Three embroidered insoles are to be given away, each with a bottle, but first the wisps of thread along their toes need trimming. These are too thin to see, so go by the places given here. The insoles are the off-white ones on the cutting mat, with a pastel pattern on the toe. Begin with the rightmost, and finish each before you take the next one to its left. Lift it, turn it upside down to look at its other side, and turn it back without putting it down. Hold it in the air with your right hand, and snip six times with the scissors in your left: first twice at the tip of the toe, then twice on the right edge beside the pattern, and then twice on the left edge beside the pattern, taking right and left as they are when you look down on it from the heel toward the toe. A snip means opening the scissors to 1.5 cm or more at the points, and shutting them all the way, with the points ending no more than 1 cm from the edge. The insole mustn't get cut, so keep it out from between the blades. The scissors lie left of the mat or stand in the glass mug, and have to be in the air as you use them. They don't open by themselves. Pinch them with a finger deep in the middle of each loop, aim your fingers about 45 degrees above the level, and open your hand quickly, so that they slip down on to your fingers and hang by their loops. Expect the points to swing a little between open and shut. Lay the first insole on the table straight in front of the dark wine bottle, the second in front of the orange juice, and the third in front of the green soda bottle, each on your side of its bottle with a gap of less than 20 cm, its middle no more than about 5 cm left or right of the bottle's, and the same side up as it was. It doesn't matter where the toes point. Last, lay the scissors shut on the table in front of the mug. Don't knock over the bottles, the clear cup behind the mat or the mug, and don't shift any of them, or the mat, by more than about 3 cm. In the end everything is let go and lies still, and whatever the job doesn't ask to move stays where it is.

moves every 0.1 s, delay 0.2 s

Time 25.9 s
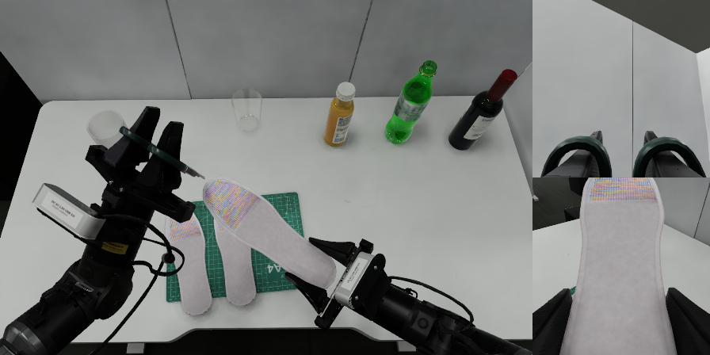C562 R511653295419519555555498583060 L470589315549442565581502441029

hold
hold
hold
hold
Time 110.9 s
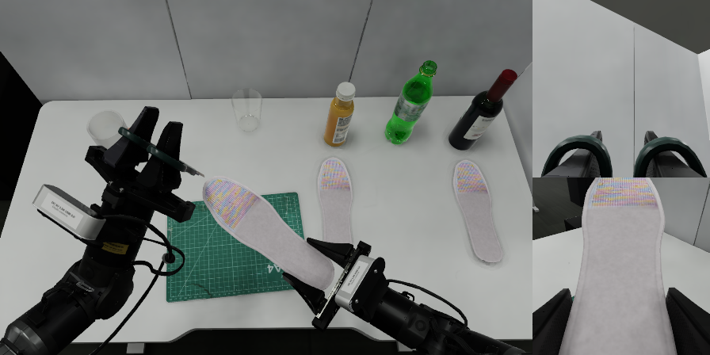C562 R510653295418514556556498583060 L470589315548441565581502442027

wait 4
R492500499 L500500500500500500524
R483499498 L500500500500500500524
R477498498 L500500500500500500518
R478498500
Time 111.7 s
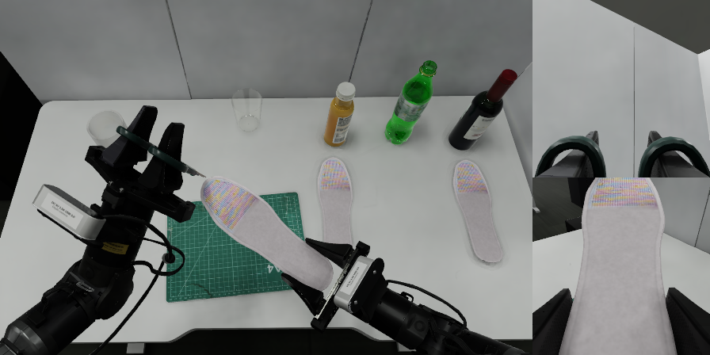C562 R508652294418513555556498583060 L470589315548441565581502442047

R481498501
R484500500
R487501500
R490501501
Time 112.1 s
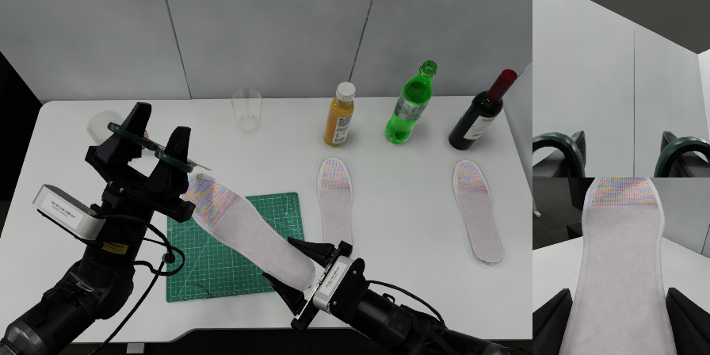C562 R501650294418512556556498583060 L470589315548441565581502442049

R492501501
R493501501
R492501501
R493501501
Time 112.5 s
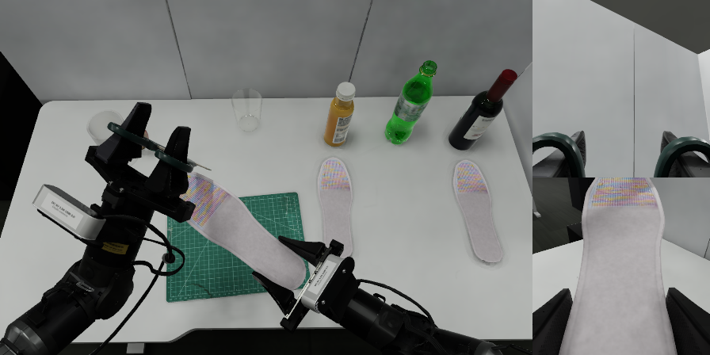C562 R499648294418512556556498583060 L470589315548441565581502442049

R494503500
R497505500
R498506501
R499506501
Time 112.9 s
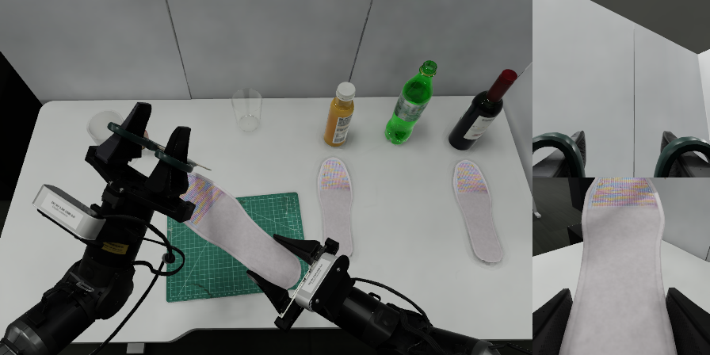C562 R497647295418512556556498583060 L470589315548441565581502442049

R499506501
R499506501
R499505501
R499503500
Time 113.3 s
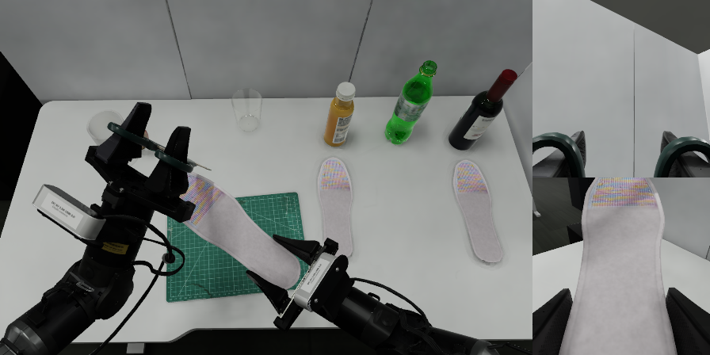C562 R497648295418513556556498583060 L470589315548441565581502442049

hold
hold
hold
hold
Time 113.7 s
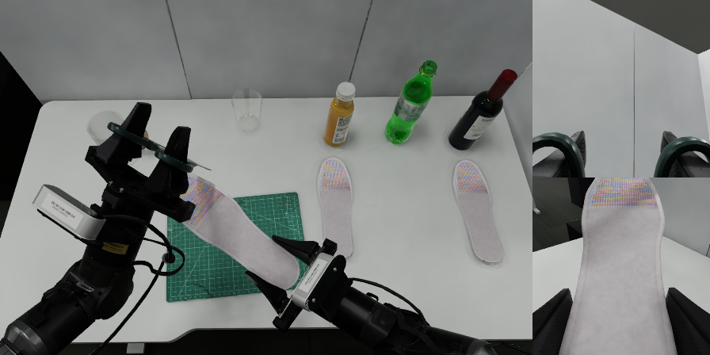C562 R497648295418514556556498583060 L470589315548441565581502442049

L500500500500500500460
L500500500500500500460
L500500500500500500473
L500500500500500500482
L500500500500500500482
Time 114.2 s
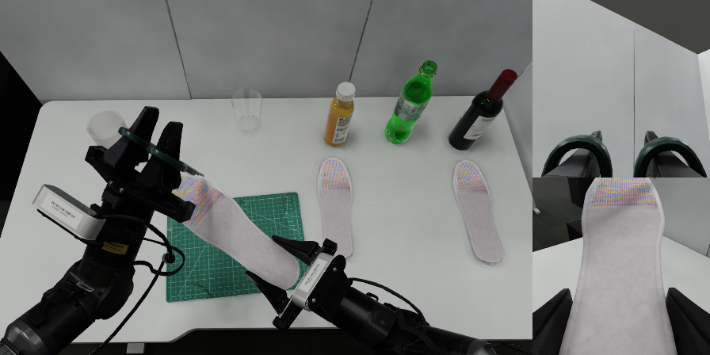C562 R497648295418514556556498583060 L470589315548441565581502442027

L500500500500500500482
L500500500500500500525
L500500500500500500525
L500500500500500500519
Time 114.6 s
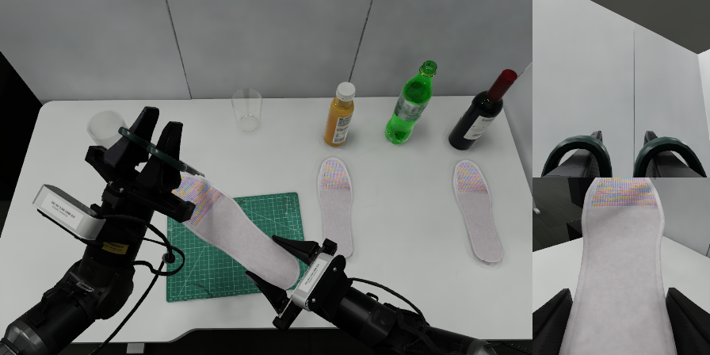C562 R497648295418514556556498583060 L470589315548441565581502442031

hold
hold
hold
hold
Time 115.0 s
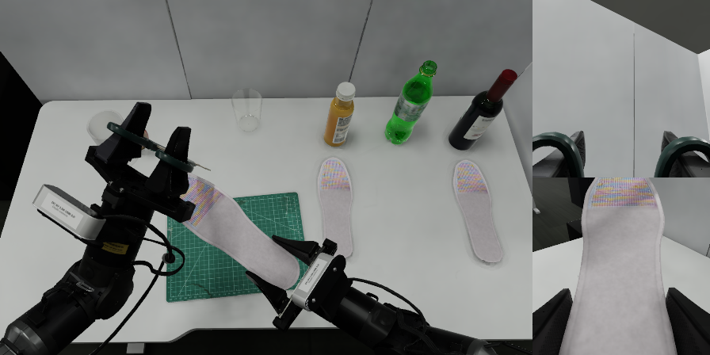C562 R497648295418514556556498583060 L470589315548441565581502442049

L500500500500500500460
L500500500500500500460
L500500500500500500471
L500500500500500500482
L500500500500500500482
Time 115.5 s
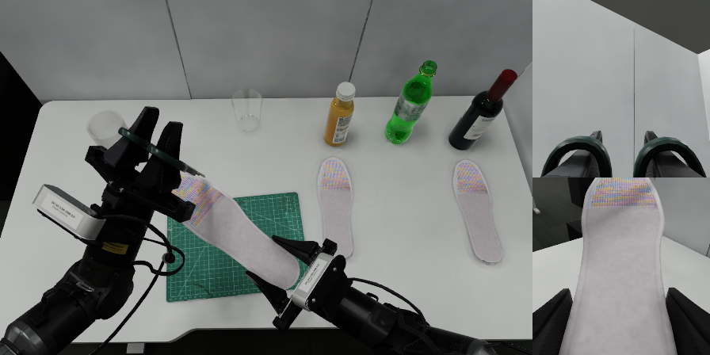C562 R497648295418514556556498583060 L470589315548441565581502442026

L500500500500500500482
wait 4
R506502510 L500500500500500500525
R511504519 L500500500500500500525
R516504525 L500500500500500500519
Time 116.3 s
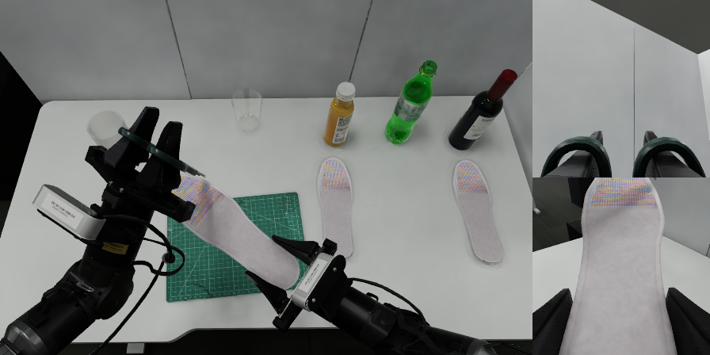C562 R497648295418514556556497583060 L470589315548441565581502442031

R517504524
R516503520
R512503514
R510501511
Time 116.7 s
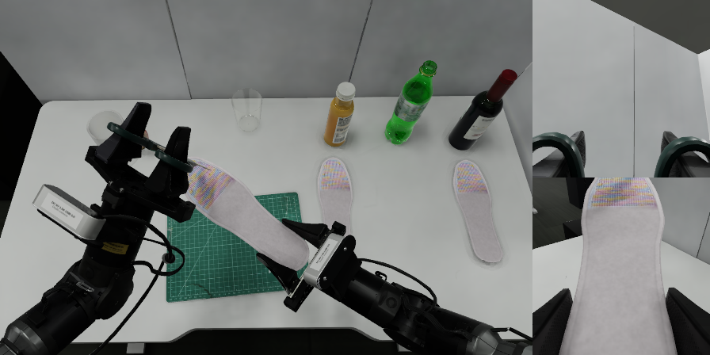C562 R502649303418514556556497583060 L470589315548441565581502442049

R509499510
R508498510
R507496509
R506495508
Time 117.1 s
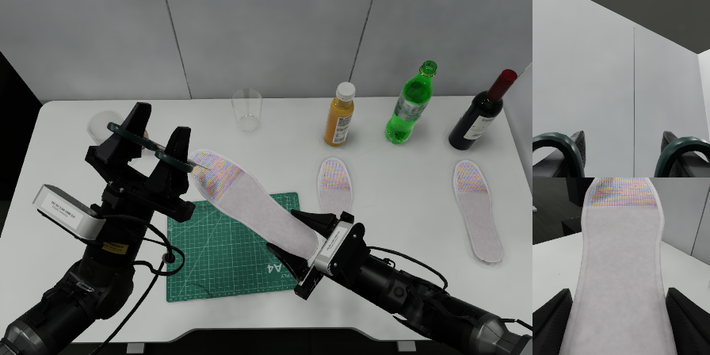C562 R505650306418515556556497583060 L470589315548441565581502442049

R506495508
R506495508
R505496506
R503496504
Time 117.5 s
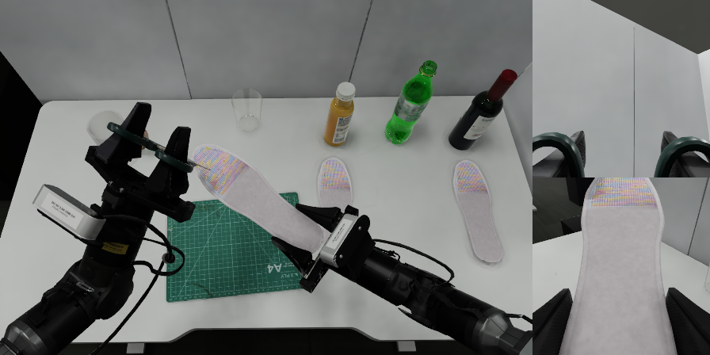C562 R507649308418515555556497583060 L470589315548441565581502442049

R502497503
R502497503
R501497502
R501497502
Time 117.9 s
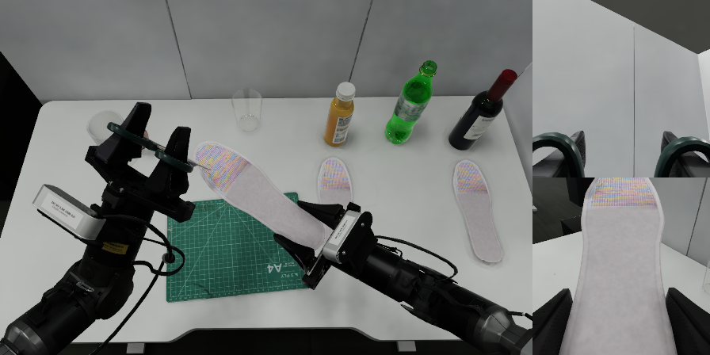C562 R507649309418515555555497583060 L470589315548441565581502442049

R501498502
R501498501
hold
hold
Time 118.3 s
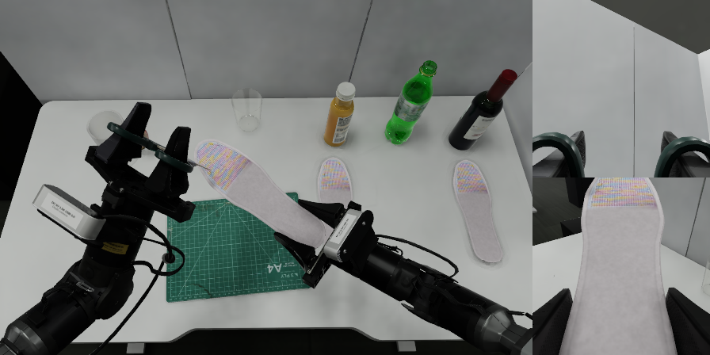C562 R508648310418514556556498583060 L470589315548441565581502442049

hold
L500500500500500500460
L500500500500500500460
L500500500500500500472
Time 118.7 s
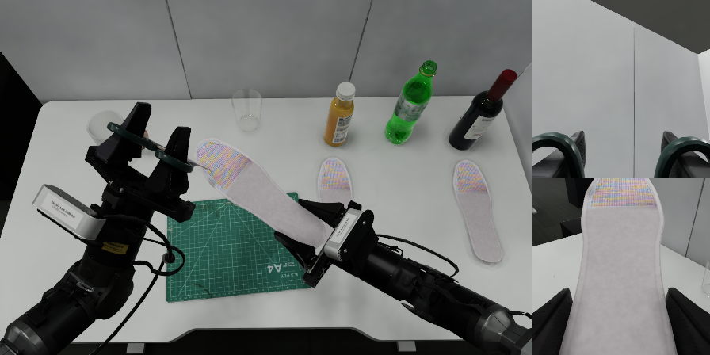C562 R508648310418514556556498583060 L470589315548441565581502442036

L500500500500500500482
L500500500500500500482
L500500500500500500482
L500500500500500500524
